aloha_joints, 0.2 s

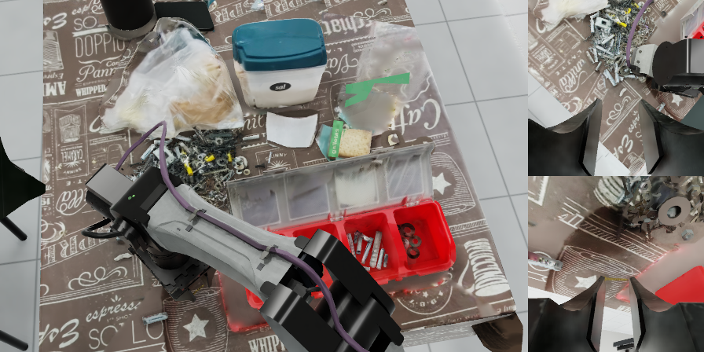R joints 55 135 113 -67 1 12, 239 121 29, 2 0 -100, 68 -73 1, 25. L joints 36 91 88 -74 54 58, 312 309 237, 58 -57 -58, -56 -80 22, 38. Camera -1 -1 868, 45 3 -89, 1 -100 -2
[0.628, 1.586, 1.536, -1.290, 0.935, 1.010, 0.43, 0.965, 2.361, 1.975, -1.174, 0.013, 0.210, 0.29]

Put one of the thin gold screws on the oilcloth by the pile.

[0.628, 1.586, 1.536, -1.290, 0.935, 1.010, 0.44, 0.977, 2.362, 1.991, -1.136, 0.011, 0.195, 0.23]
